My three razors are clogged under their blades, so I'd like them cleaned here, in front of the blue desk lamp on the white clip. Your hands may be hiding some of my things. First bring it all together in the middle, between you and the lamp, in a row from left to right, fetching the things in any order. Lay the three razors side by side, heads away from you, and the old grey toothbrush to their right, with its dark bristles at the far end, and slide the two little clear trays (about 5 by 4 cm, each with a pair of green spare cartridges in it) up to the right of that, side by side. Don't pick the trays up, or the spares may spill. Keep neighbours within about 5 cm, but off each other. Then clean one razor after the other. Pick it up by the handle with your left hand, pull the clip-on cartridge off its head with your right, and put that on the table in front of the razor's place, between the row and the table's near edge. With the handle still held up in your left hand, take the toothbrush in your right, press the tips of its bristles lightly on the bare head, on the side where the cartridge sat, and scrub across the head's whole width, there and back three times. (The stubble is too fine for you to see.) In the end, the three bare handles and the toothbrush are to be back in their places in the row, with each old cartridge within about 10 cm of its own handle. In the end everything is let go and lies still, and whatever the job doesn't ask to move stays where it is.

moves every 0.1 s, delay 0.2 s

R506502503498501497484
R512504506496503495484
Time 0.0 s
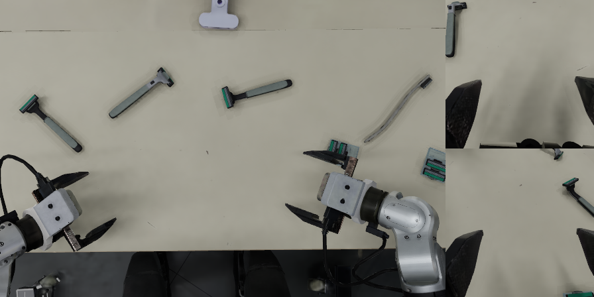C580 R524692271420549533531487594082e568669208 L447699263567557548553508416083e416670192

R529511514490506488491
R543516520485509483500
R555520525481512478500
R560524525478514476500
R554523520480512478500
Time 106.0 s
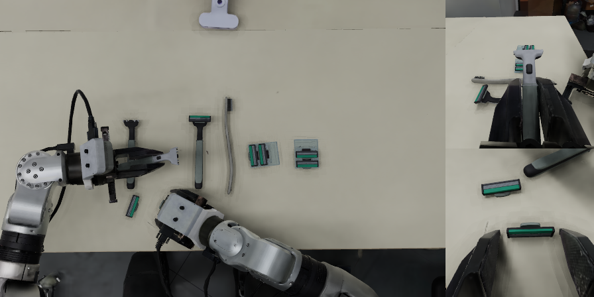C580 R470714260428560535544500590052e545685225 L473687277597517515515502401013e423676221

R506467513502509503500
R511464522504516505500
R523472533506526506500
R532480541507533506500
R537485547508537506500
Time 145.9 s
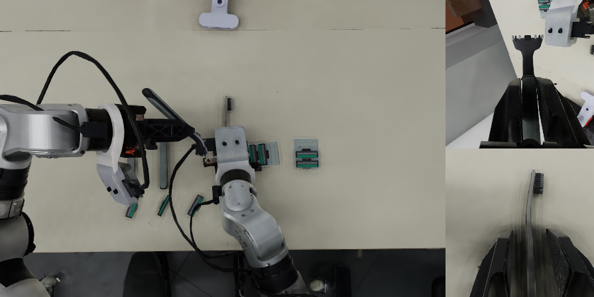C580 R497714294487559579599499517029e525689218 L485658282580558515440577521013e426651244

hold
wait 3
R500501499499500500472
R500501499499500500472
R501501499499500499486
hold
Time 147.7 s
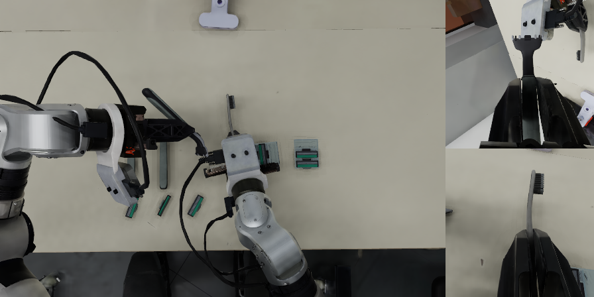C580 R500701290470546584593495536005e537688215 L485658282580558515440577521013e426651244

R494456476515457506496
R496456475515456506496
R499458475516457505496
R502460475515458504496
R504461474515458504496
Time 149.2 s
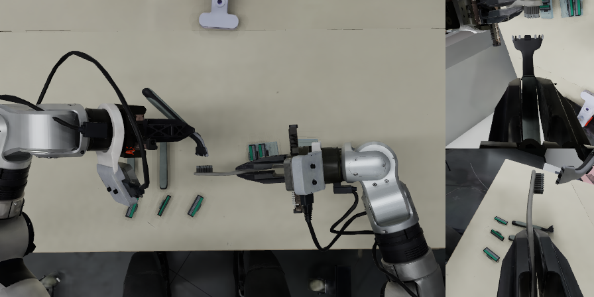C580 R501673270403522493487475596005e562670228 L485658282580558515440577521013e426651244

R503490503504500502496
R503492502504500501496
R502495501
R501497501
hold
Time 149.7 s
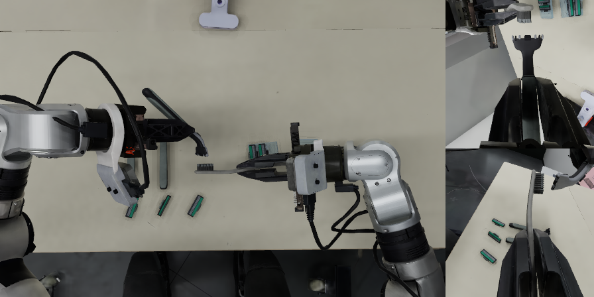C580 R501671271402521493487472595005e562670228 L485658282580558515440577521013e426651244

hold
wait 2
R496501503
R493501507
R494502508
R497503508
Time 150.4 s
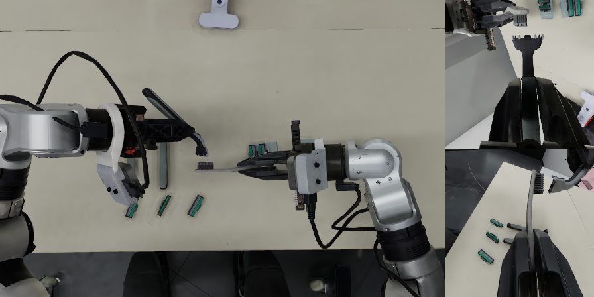C580 R501669272402520493487470594005e562670229 L485658282580558515440577521013e426651244

R499503507
R499502506
R499502504e501496503
R499502503e502496501
R499501502
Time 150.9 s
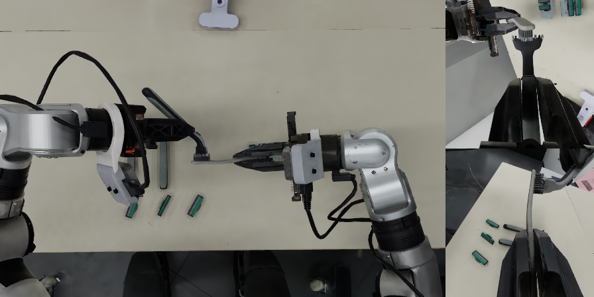C580 R500670274403521492486470594005e561669232 L485658282580558515440577521013e426651244

R499500502
R499500502
R499500502
R500500502
R500499502
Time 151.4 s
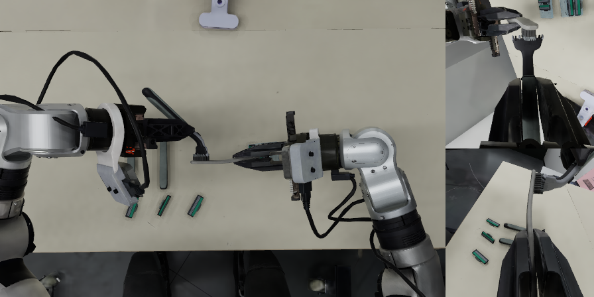C580 R500670274403521492486471595005e561668232 L485658282580558515440577521013e426651244

R500499502
hold
R503496500
R505492499
R507490498
R508489498
R503495499 L499502500
R498502501 L499502500
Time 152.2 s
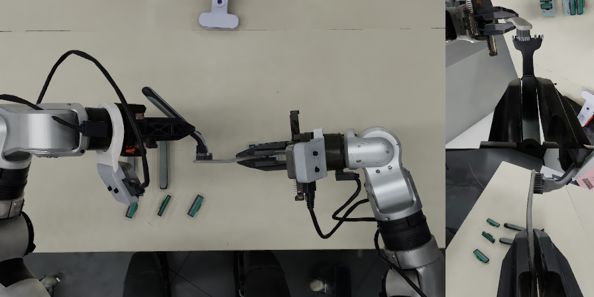C580 R502668274403521492486471595005e562667232 L485658282581557515441578521013e426650244

R492508503 L499502500
R488514505e496503503
R489515505e497502503
R492513504
R498505502
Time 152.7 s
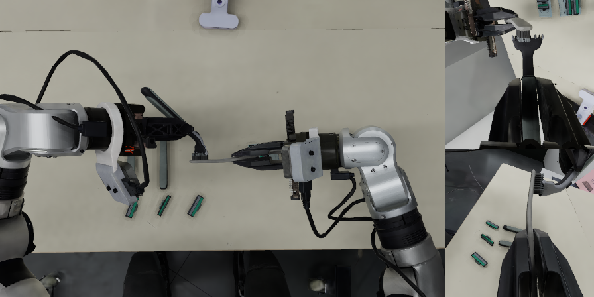C580 R499670274402520492486471595005e561668233 L485659282580558516440577521013e426650244

R503498500
R509491498
R512486497
R511486497
R509488497
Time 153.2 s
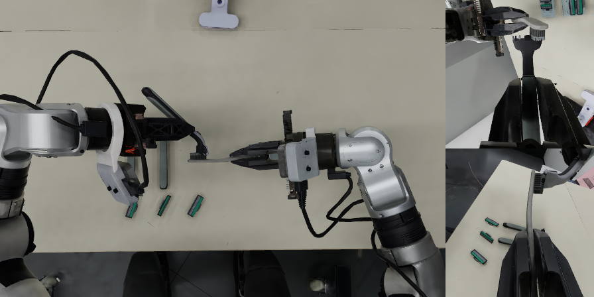C580 R499670274403522492486471595005e562667233 L485658282581557515441578521013e426651244

R503495499
R498501501
R492508503
R489514505
R490514505
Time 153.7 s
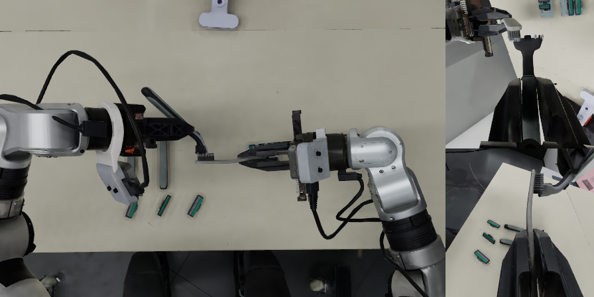C580 R501668274402521492486471595005e563665232 L485659282580558515440577521013e426651244

R492512505e497501503 L501499499
R498505502e502497501 L501499499
R503499500
R509491499
R512486497
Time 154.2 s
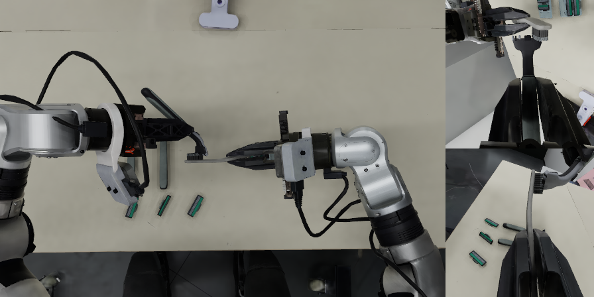C580 R498672275403521492486471595005e562667233 L485659282580558515440578520013e426651244

R512485497
R509487498
R502495500
R498501502
R493507504
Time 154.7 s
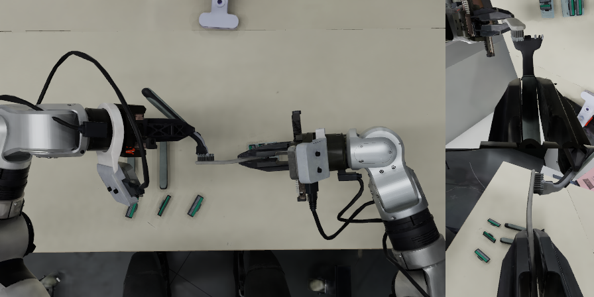C580 R502668274403522492486471595005e564664232 L485658282580557515441578521013e426651244

R489513505
R490514505 L501499500
R492512505 L502499500
R498505503 L501499500
R503498501
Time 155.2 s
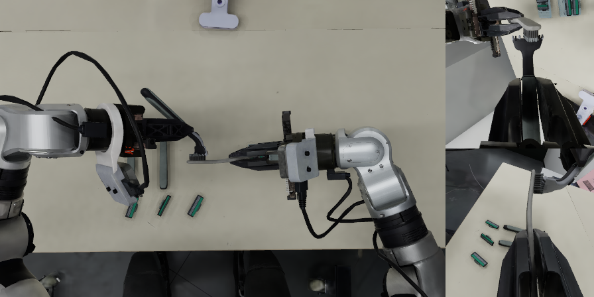C580 R498671274402520492486471595005e562666233 L485659282580558515440577521013e426651244

R509491499
R513486497
R512485497
R509487498
R502494500
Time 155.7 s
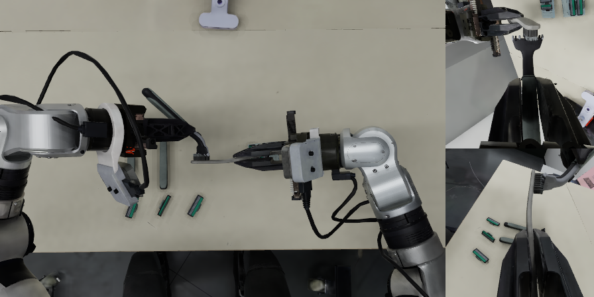C580 R500669274403522492486471595005e563665233 L485658282581557515441578521013e426651244

R498501502
R495505502
R494508502
R496507502
R498505501
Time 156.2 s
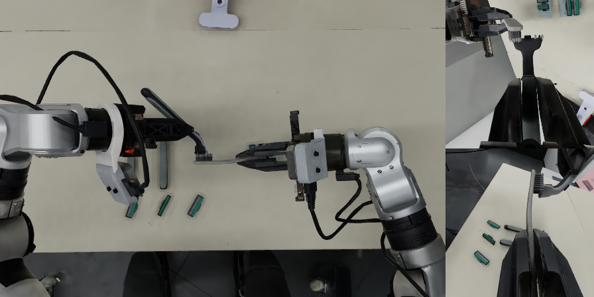C580 R501668274402521492486471595005e564664232 L485659282580558515440577521013e426651244

R500503501e502497499
R500502501
hold
hold
hold
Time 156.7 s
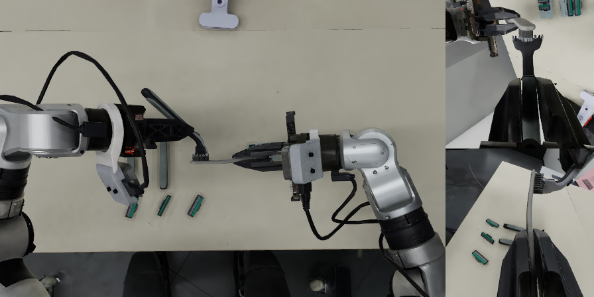C580 R500670274403521493486471595005e564664232 L485659282580558515440577521013e426651244

hold
R501501496
R501503492
R500507486499504500496
R499510480498506500496
R496514487496515500496
R494517498494523500496
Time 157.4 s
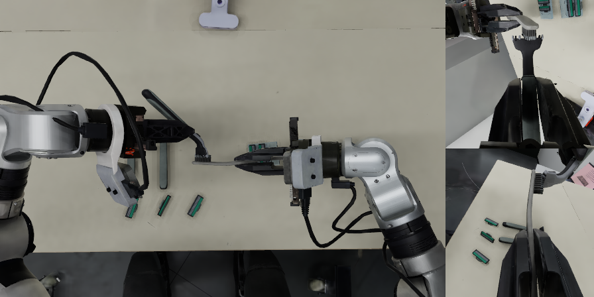C580 R501672272402521500494473596005e566665227 L485659281580558514440577522013e426651244

R493521510492531500496
R494523517490535499496
R493525520489537499496
R493528519488537499496
R493530518487538500496
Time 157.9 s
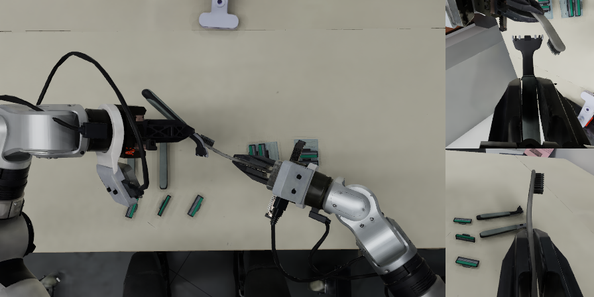C580 R499680277411523540537483591005e568667218 L485659281580558515440577521013e426651244

R494532516487538500496
R494531516487538499496
R494531516487537498496
R495532514486533498496
R497536512485530497496
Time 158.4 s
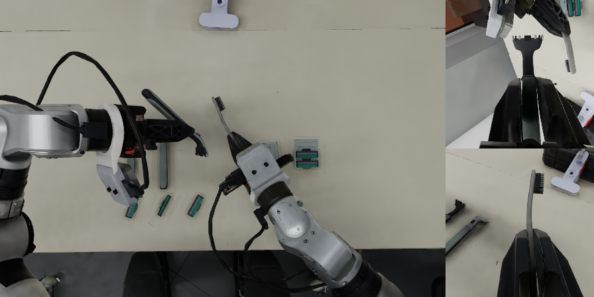C580 R498692289452533581585498552005e555680219 L485659282580558515440577521013e426651244

R496538506484520496496
R495540502484512496496
R496536499487504497496
R493531497490499499496
R491520497495497500496
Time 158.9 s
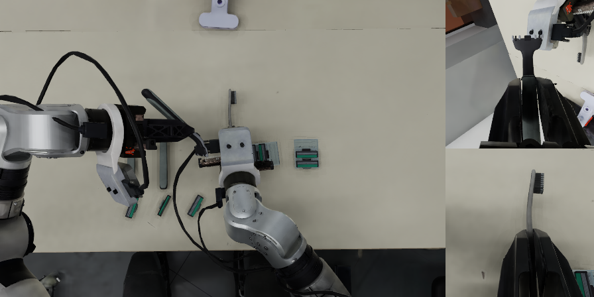C580 R498709294489556582599499514005e537687223 L485659282580558515440577521013e426651244

R488511497498496501496
R487502497500496502496
R488502495500495501496
R488501495500495501496
R488501495500495501496
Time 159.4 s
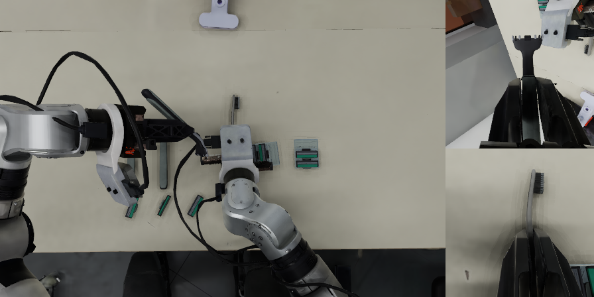C580 R499714295491560580599499513005e535687224 L485659282580558515440577521013e426651244

R488502494500495501496
R488502494500496501496
R490501495500496501496
R494502496
R497501497
R499501498
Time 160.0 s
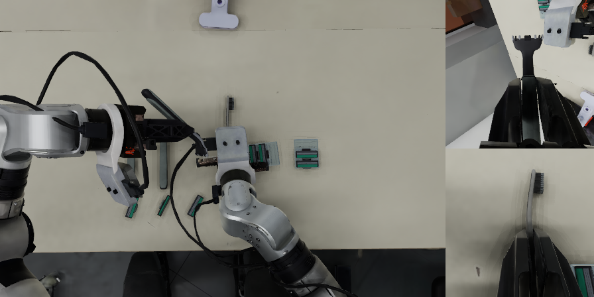C580 R497714294487559580599500516005e535687224 L485659282580558515440577521013e426651244

hold
hold
hold
R501501499499501500520 L501501501498497497490
R501501500499501500520 L501503501496495495490
R500496500501500500514 L501508502493488490490
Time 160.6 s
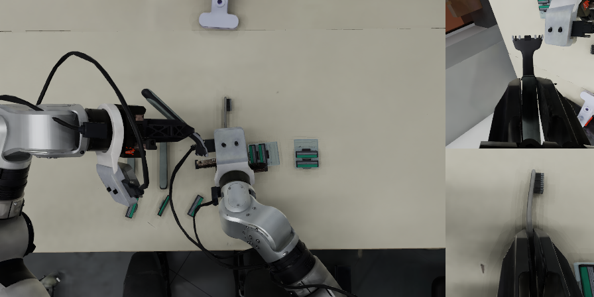C580 R496714294487559579599500517010e535687224 L485659282581557515441578520013e425653243

R499492500503500501500 L500511503490481486490
R500479500507499501500 L501513505488475481490
R502465502512500502500 L502511506487472478490
R513456499513497503500 L502510508487471477490
R525457495512494503500 L502509508487471477490
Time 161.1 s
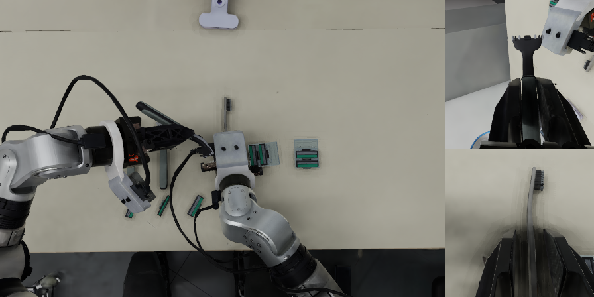C580 R497712292486558580598499518024e537687222 L485666282585545527456589492013e422662235

R543464488507489502500 L501510508487470477490
R553470483504485503500 L500512507486470478490
R561473480501483503500 L499513507486470478490
R562471481501482504500 L498515507486470478490
R562468485503482504500 L499518505485470479490
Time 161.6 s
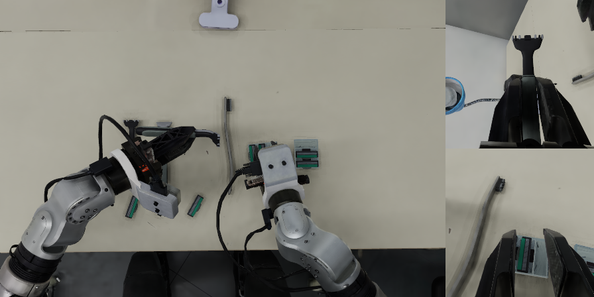C580 R518703284472555579594498535024e557678212 L485674286576523561508590456013e426679218

R563467488504483504500 L499519504485471480490
R556469495506486502500 L499519502484471479490
R549471499507489500500 L499519501484472479490
R530477504507494499500 L500519501484472479490
R517483507507499498500 L501519500484472480490
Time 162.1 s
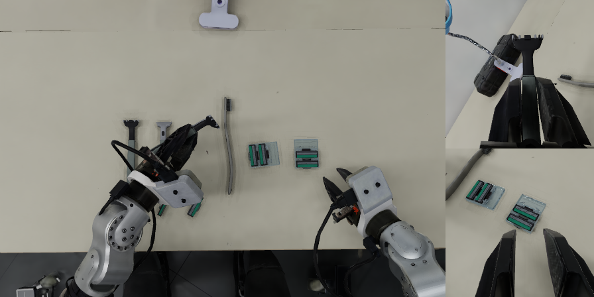C580 R541698274452557566583507555024e572660198 L484683288552518583555568451013e440689209

R507487509506500498500e501497501 L502513498490483488490e529502491
R506489508505501498500e501497501 L502506497496493496490e507500497
R506490507504501498500e501498501 L505499496e493500502
R505491507504501498500e501498501 L508496496e493500503
R505493506504501498500e501499501 L509495495e493500503
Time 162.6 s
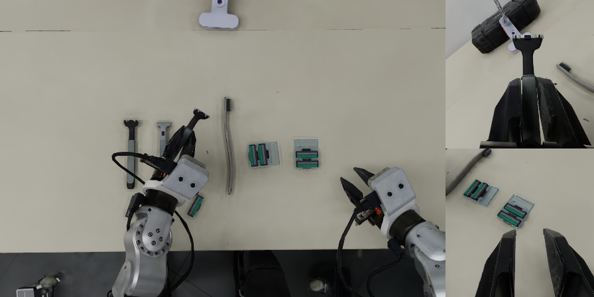C580 R546695274449555566581505559024e573657197 L482690290528525593581546463013e454692205

R503495504e500499500 L508494495502502499490e494500502
R502497502 L505503498496491491490
Re500500500 L502505499495491492490e514500499
Re500500500 L501506499495494495490e505500502
Re500500500 L499505499e491500505
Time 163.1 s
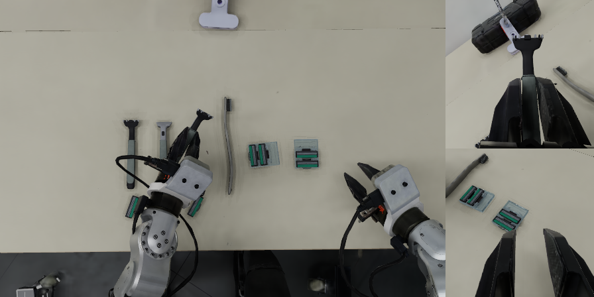C580 R547693276450553568581502558024e573657197 L484689289526524594585540466013e453692206

Re500500500 L502501499e492500505
Re500500500 Le491500505
Re500500500 Le491499505
Re500500501 Le491499506
Re500500501 Le491499505
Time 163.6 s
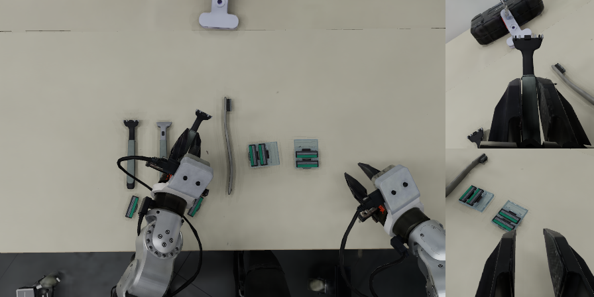C580 R547693276450553568581502558024e573657197 L484691289523526594587538468013e454692207

L499508501494490492490
Re500500501 L499508501494489492490e514500499
Re500500501 L498508501495493495490e506500501
Re500500501 L495506501498498502490e492500505
Re500500501 L499503501e492500506
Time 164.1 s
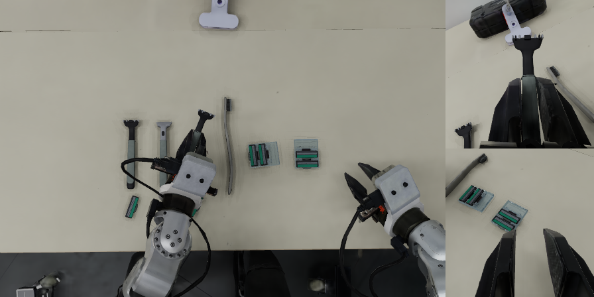C580 R547693276450553568581502558024e573657197 L484692289517529594592530474013e455692208

Re500500501 L499502500e491499506
Re500500501 Le491499505
Re500500501 Le492499505
Re500500501 Le492499506
L499507502494489492490
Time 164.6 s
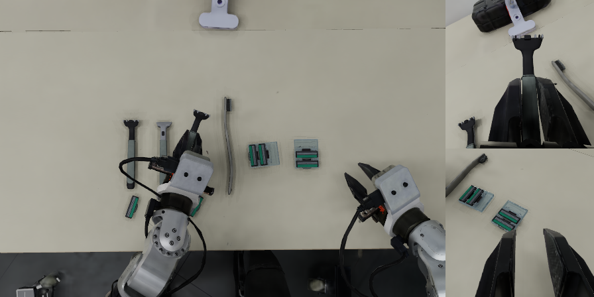C580 R547693276450553568581502558024e573657197 L484693289517530594592530474013e453692210

Re500500501 L499508501494489491490e515500499
Re500500501 L498508501496493495490e506500501
Re500500501 L494505501e491500504
Re500500501 L499501501e492499506
Re500500501 L500500500e493499506
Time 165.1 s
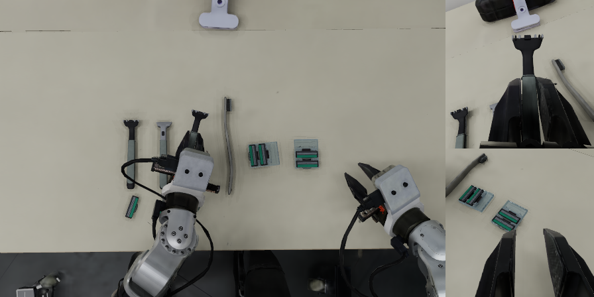C580 R547693276450553568581502558024e573657197 L483694289510533594596522481013e455692210

Re500500501 Le493499506
Re500500501 Le493499506
Re500500501 Le492499507
L499509502493490492490
L499509501493490492490
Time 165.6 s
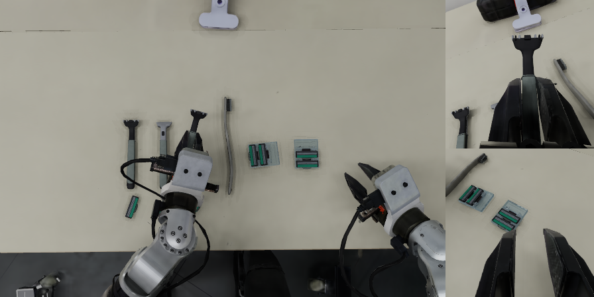C580 R547693276450553568581502558024e573657197 L483694289510533594596522482013e453692212

L498507501495493495490
L494504501499497501490
L498502500
L498501500
hold
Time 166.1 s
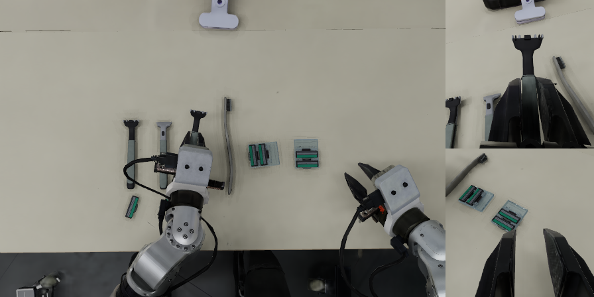C580 R547693276450553568581502558024e573657197 L484696290505537593598514489013e456692212

Re500499501 Le497500502
Re500499501 Le495500504
Re500500501 Le493499505
Re500500501 Le493499506
Re500500501 Le493499505
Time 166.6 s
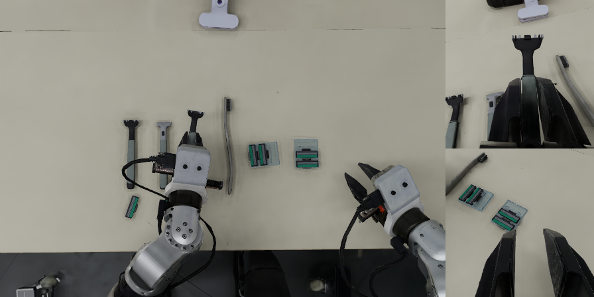C580 R547693276450554568581501558024e573656197 L483696290504537593599514490013e456691213

R501499500 L500511500493493495490
Re500500501 L499511500493493495490e508500501
Re500500501 L498508500495495497490e502499503
Re500500501 L495503501e492499505
Re500500501 Le492499506
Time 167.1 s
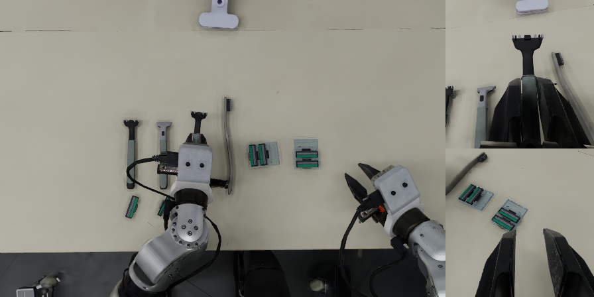C580 R547693276450554568581501558024e573656197 L484699289502542591599509494013e457691214

L499511501494492494490
Re500500501 L499511500494493494490e506499502
Re500500501 L498508500495495496490e501499504
L495516501493496499490
Re500500501 L499513500494498499490e499499506
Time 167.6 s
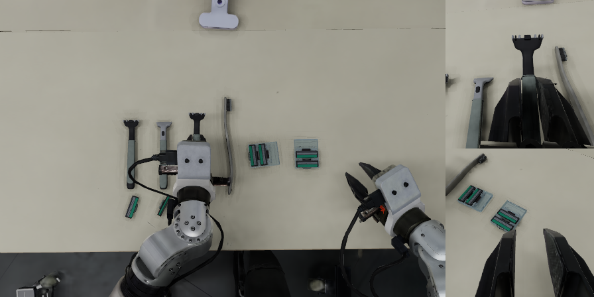C580 R547693276451553569581501558024e573656197 L484701290498546589600504500013e458691215

L498522500490496498490
L498523500490498499490
L499527500490498499490
L498520501494499500490
L499513501497499500490
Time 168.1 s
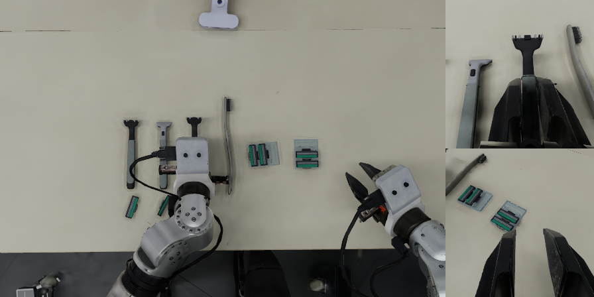C580 R547693276451553569582501558024e573656197 L483711289496558581600502504013e458691216

L499505501
hold
hold
hold
R500500500499499500538 L499500501500500500540
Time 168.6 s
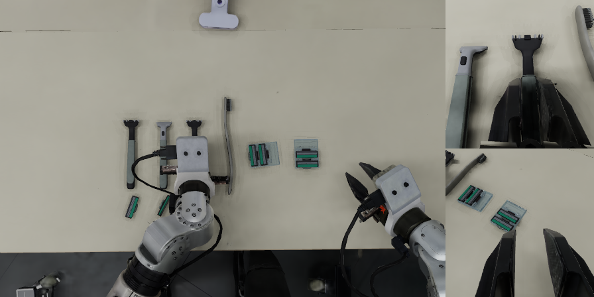C580 R547693276451553569582501558024e573656197 L483714289496560580600502504013e458691216

R500500500499499500538 L499500501500500500540
R500500501500500500524 L499495501501500500532
R499499501501500501506 L500491500503500500512
L499477500508501500500
L497466500512501500500
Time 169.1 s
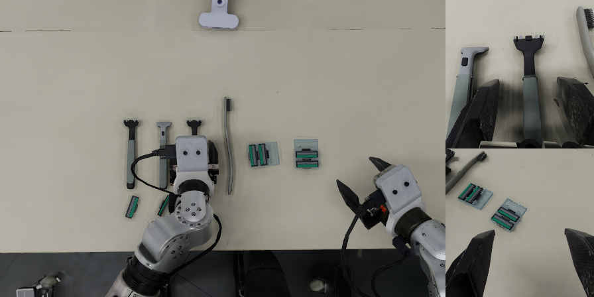C580 R547693276450554568581502558062e573656197 L482714290495560580600502505052e457691216

L484463496511507500500
L471466492509512501500
L452475486504520500500
L442481483500525499500
L433484481498528499500
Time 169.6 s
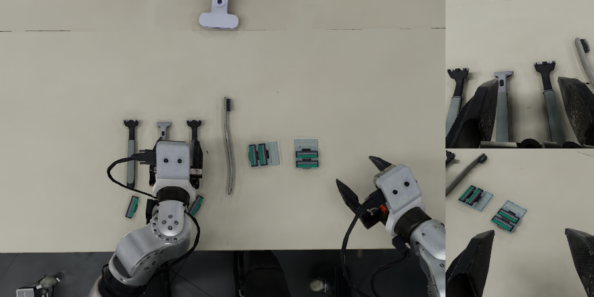C580 R547693276450553568581502558062e573656197 L473701287506549587600504491053e444688211

L434482481497529497500
L433479484499528496500
L431477488500526496500
L438479493503521499500
L445481496504517501500
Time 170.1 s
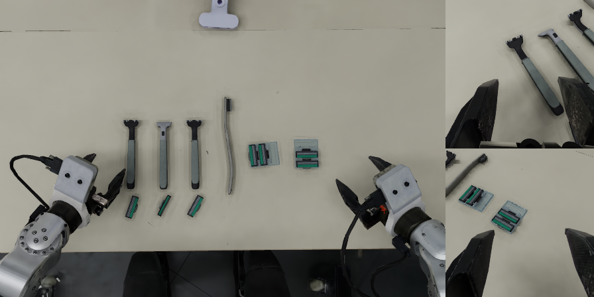C580 R547693276450553568581502558062e573656197 L446700276540556572588499452053e417672199

L466486499503509501500
L479490501503502502500
L490492502502499502500
L491493503502498502500
L492494503502499502500
